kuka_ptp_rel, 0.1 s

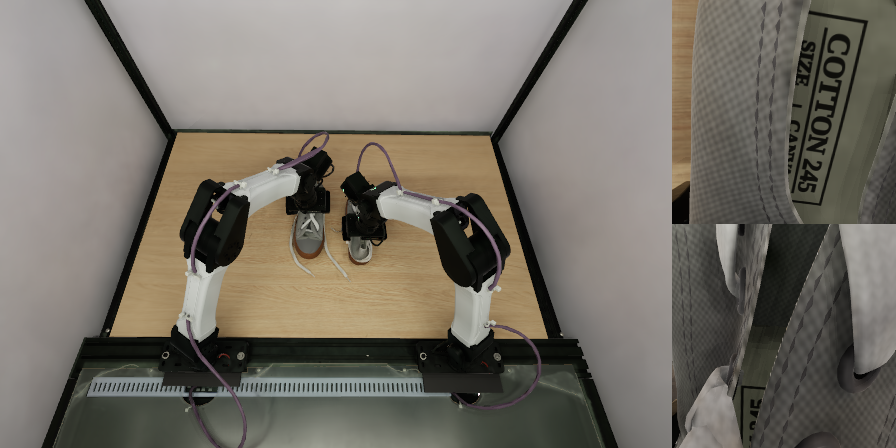R joints 35 114 75 -42 0 31, 328 -79 24, 14 10 -98, 7 -99 -9, 71. L joints -31 127 96 -46 -4 -33, 412 66 34, 24 -6 -97, 1 -100 7, 75. Camera -121 -1 852, 51 -1 -86, 0 -100 1

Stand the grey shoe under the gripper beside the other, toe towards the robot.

R: PTP_REL {A1 -0.04, A2 -0.01, A3 -0.05, A4 0.07, A5 -0.01, A6 -0.04}
R: GRIP(50.2)
L: PTP_REL {A1 -0.03, A2 -0.02, A3 -0.15, A4 0.13, A5 0.04, A6 0.02}
L: GRIP(50.1)
